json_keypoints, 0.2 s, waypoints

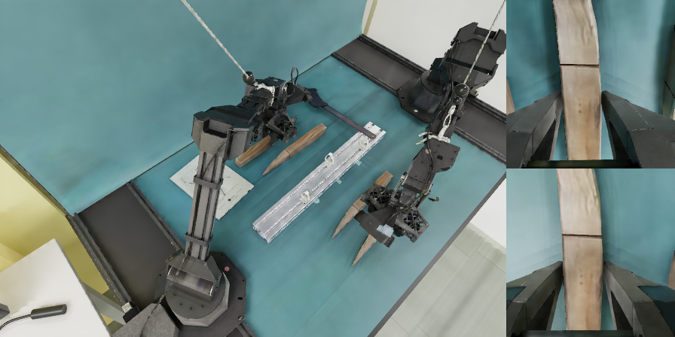R -167 19 23, 0 0 -100, 100 2 0, 26. L 230 42 21, 0 2 -100, -100 -2 0, 26. Camera -211 496 792, 42 -37 -83, -66 -75 0
{"right": {"points": [-166.8, 19.4, 143.1, -189.9, 19.0, 23.1, -143.7, 19.9, 23.1]}, "left": {"points": [230.2, 39.1, 141.1, 207.2, 41.5, 21.1, 253.0, 42.4, 21.1]}}

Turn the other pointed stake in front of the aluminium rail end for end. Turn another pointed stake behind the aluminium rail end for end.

{"right": {"points": [-165.6, 19.6, 139.2, -175.4, 19.4, 19.1, -155.4, 19.7, 19.2]}, "left": {"points": [227.9, 37.3, 140.2, 218.1, 39.7, 20.2, 238.1, 40.0, 20.3]}}
